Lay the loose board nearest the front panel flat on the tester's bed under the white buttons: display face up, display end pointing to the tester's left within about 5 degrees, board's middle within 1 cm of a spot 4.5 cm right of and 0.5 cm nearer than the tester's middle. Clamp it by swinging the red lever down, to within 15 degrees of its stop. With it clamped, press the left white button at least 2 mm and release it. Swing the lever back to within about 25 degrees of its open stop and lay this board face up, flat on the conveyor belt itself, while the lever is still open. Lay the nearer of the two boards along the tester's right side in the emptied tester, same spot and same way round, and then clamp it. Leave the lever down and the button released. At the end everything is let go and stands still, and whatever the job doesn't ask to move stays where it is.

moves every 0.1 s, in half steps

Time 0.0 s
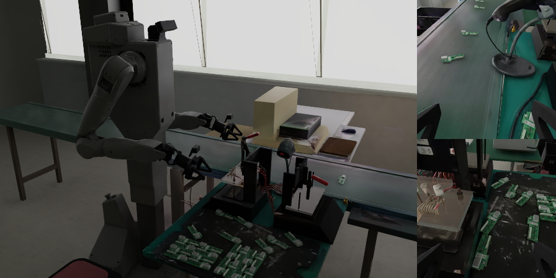C520 R503687627588538470467500405089e354674684 L548683741588535468466500406089e396675789

R500504494502502499500e504502499
R501516478505510502500e509506495 L501498504
R501528455510520505500e521512486 L503496503
R501544432514530510500e532518478 L503496501
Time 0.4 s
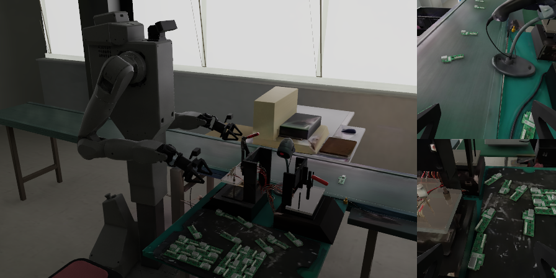C520 R503691621584541463458504409089e357675683 L548683741588535468466500406089e396675789

R497556416517536513500e540520471
R495566408521538516500e549522465
R488572407524540519500e554522461
R483576411523542523500e557522458
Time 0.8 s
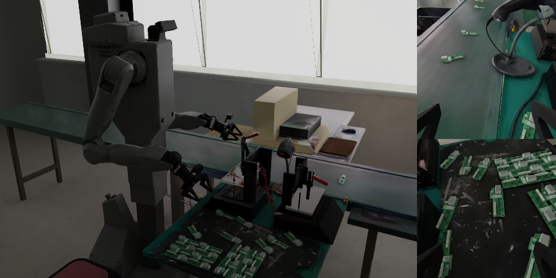C520 R500705603565557450433510426089e366679676 L548683741588535468466500406089e396675789

R480574420524540525500e559520457
R479570429524536525500e562518459
R477564436525532527500e560514459
R477554449522528526500e556512461
